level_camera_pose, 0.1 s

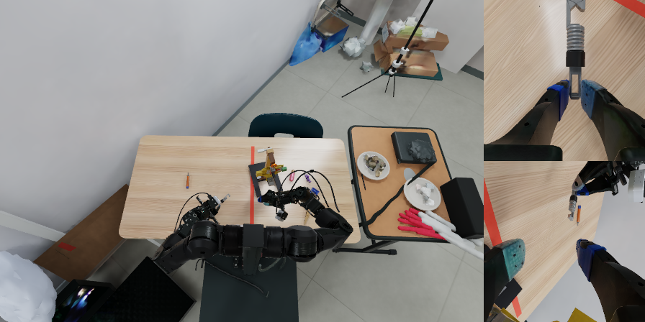R 87 1162 389, -83 55 3, -55 -83 -2, 44. L -120 1251 405, 52 65 56, 63 14 -76, 10. Camera 1328, 0 89 46, 100 0 0
R522791347417555503445417498044 L470813351552565556563514424010

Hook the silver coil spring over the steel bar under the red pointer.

R519793346419558499442419490045 L476811352566561544538523411000
